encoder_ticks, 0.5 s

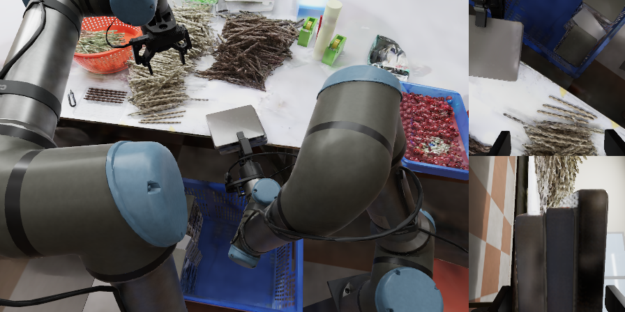R joints -33 -125 -131 -105 -37 90, 563 -72 33, 100 9 1, -1 0 100, 87. L joints -95 -114 -64 -91 90 -200, 656 115 300, 0 0 -100, -27 96 0, 88. Camera 11 48 844, 52 -10 -85, -18 -98 0
1672,630,560,855,1629,3075,87,966,751,1322,1017,3068,-231,88

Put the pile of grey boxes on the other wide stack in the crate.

1673,637,562,843,1635,3075,25,966,751,1322,1017,3068,-231,88
